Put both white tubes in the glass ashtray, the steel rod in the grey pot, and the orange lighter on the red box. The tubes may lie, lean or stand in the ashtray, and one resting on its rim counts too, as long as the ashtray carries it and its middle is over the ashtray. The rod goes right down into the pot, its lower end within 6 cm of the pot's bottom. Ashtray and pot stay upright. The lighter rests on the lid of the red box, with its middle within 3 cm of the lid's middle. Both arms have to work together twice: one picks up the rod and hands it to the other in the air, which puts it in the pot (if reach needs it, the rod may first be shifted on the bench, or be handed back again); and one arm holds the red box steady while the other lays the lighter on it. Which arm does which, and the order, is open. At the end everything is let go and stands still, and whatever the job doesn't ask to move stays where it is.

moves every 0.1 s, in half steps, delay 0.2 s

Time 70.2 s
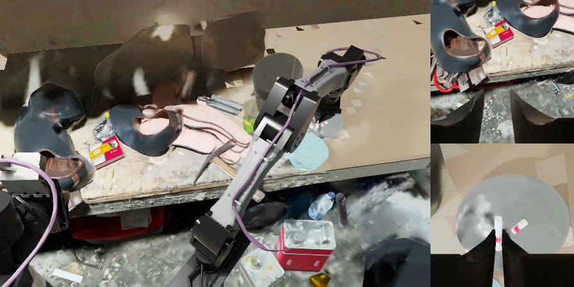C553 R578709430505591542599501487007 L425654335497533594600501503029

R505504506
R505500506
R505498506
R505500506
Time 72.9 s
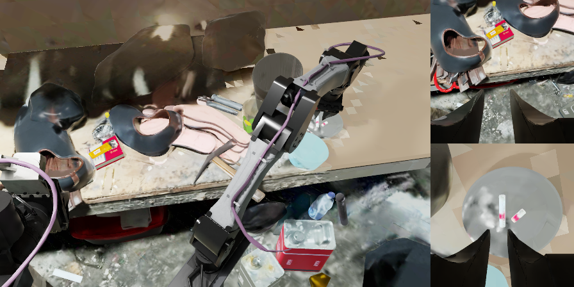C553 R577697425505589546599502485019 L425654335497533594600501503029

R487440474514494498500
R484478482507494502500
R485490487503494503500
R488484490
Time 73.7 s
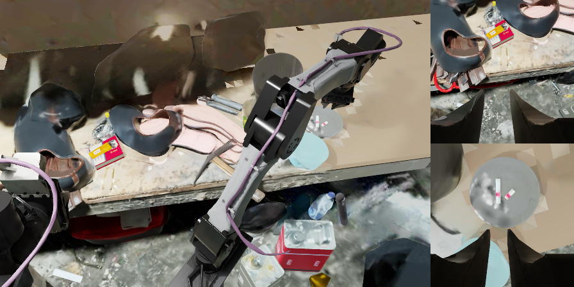C553 R577684421507584554599501486019 L425654335497533594600501503029

R496486496
R499494496
R499502496
R502504496
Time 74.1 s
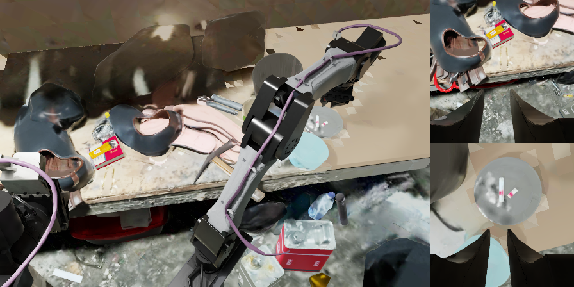C553 R576681421507583556599501487019 L425654335497533594600501503029

R500502497
hold
hold
hold
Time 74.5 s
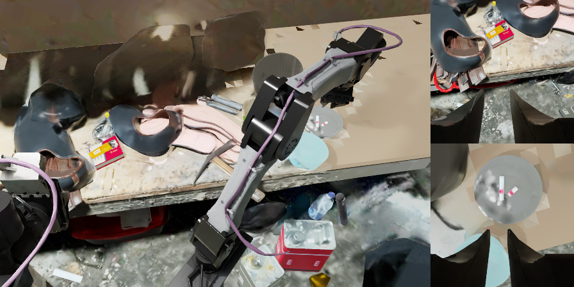C553 R576682420506583556599501487019 L425654335497533594600501503029

hold
hold
hold
hold
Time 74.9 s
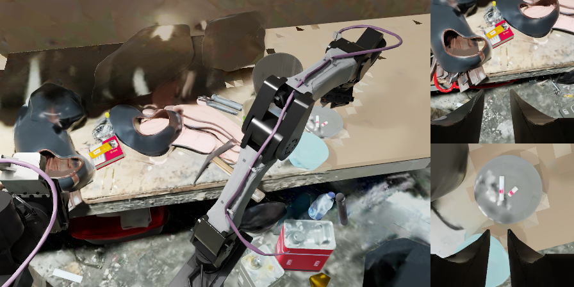C553 R576682420506583556599501487019 L425654335497533594600501503029

hold
hold
hold
hold
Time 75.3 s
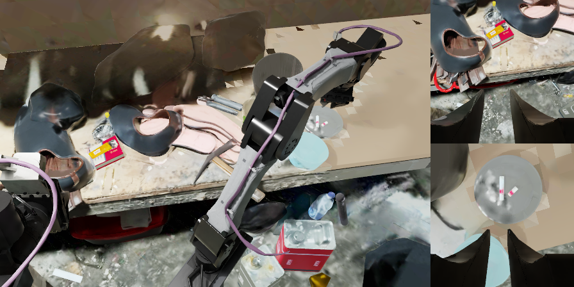C553 R576682420506583556599501487019 L425654335497533594600501503029

hold
hold
hold
hold
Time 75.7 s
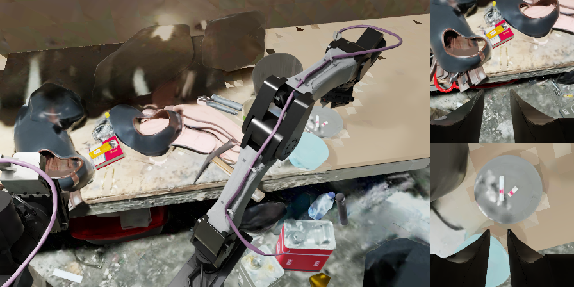C553 R576682420506583556599501487019 L425654335497533594600501503029

done
